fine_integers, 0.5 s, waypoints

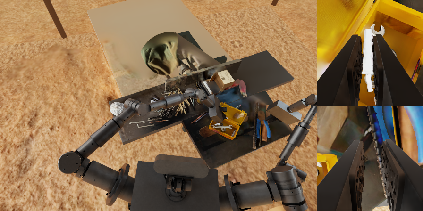R 485 -556 142, 11 24 -96, -39 -88 -27, 12. L 495 -295 109, 3 -64 -77, -100 -7 3, 8. Camera -171 41 1240, 53 6 -85, 11 -99 0
48548,-55627,14228,-28165,5937,-862,1220,49490,-29539,10927,18962,-17424,6534,755

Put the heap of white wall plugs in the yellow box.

48610,-55820,14381,-28201,5958,-926,1218,48262,-30956,10891,18972,-17399,6677,90
